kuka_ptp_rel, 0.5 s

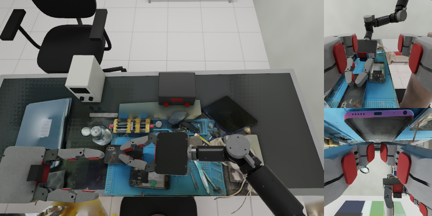R joints -71 107 -113 53 69 -55 -92, 384 120 33, 5 95 -31, -100 7 3, 20. L joints -91 -59 98 -89 -118 84 92, 297 146 204, 0 -100 -6, -100 0 -2, 94. Torso joints 76. Base. Camera 278 -53 732, 39 2 -92, 1 -100 -2

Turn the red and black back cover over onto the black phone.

R: GRIP(20.5)
L: GRIP(96.0)
